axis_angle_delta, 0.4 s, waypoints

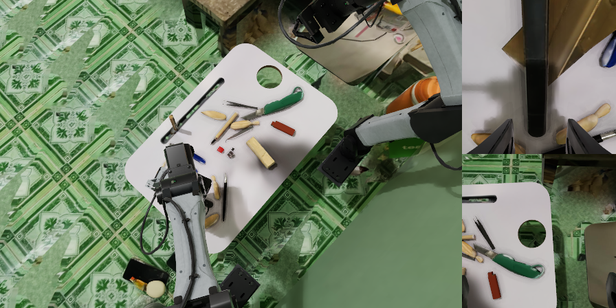R 275 -323 307, 49 1 -87, 1 -100 -1, 98. L 242 122 59, 7 -3 -100, 30 -95 5, 39. Camera 104 130 878, 17 -19 -97, -75 -67 0

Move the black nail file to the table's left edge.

left position: -0.4 -0.2 -1.1; rotation: -0.26 0.91 0.32 1.1; gripper: 3.8
